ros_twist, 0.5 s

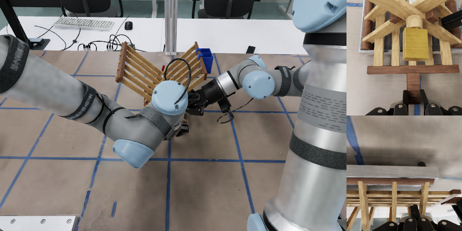R 475 -38 71, -16 82 -55, -98 -19 1, 0. L 373 5 53, 40 4 -92, 9 -100 -1, 18. Camera -88 -10 630, 70 -1 -72, 0 -100 1

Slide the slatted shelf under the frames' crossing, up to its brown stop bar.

right_twist: {linear: {x: 0.000, y: 0.000, z: 0.000}, angular: {x: 0.00, y: 0.00, z: 0.00}}
right_gripper: {position: 0.000}
left_twist: {linear: {x: 0.038, y: 0.003, z: 0.000}, angular: {x: 0.00, y: 0.00, z: 0.00}}
left_gripper: {position: 0.000}
